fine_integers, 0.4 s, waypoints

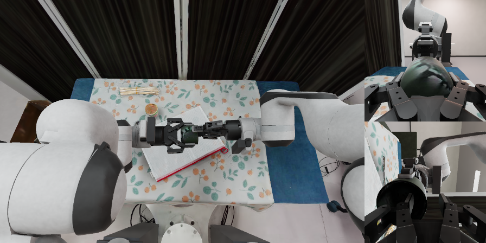R 440 -29 198, -6 100 0, 0 0 100, 42. L 437 -12 165, 6 -100 -1, -100 -6 0, 67. Camera 189 10 864, 40 2 -92, 3 -100 -1
43953,-2892,19751,648,-21930,-21911,4218,43712,-1201,16494,12600,-11910,12488,6718

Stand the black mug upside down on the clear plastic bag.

44124,-6599,19741,787,-22078,-21776,5031,43685,764,16272,13223,-11852,12238,2703
